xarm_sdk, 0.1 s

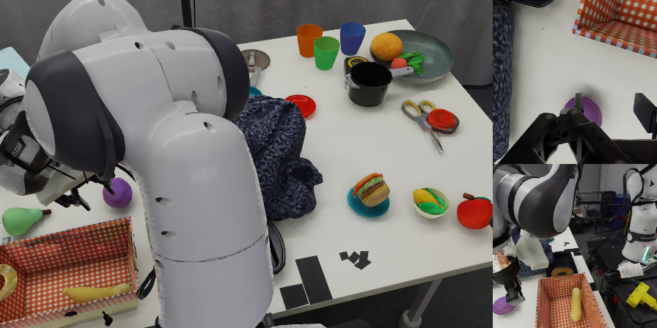R 542 170 114, -1 -29 -96, -27 92 -28, 55. Camera -175 33 965, 64 -17 -75, -25 -97 0
arm.set_servo_cartesian([542.4, 170.3, 114.1, -164.0, -4.8, -165.0])
arm.set_gripper_position(531)

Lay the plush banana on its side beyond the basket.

arm.set_servo_cartesian([503.3, 170.7, 128.1, -169.6, -3.3, -154.1])
arm.set_gripper_position(501)
